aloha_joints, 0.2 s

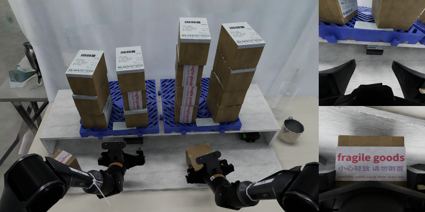R joints 25 92 -20 49 -36 -28, 304 -169 84, 79 11 -61, -20 97 -9, 90. L joints -44 104 -36 -53 -41 17, 360 115 95, 85 -10 -52, -4 -99 11, 98. Camera -131 0 828, 71 -1 -71, -2 -100 0
[-0.765, 1.819, -0.620, -0.924, -0.708, 0.295, 0.99, 0.440, 1.602, -0.346, 0.851, -0.627, -0.486, 0.90]

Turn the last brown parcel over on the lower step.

[-0.654, 1.646, -0.561, -0.826, -0.453, 0.326, 1.00, 0.316, 1.486, -0.336, 0.678, -0.465, -0.669, 0.60]
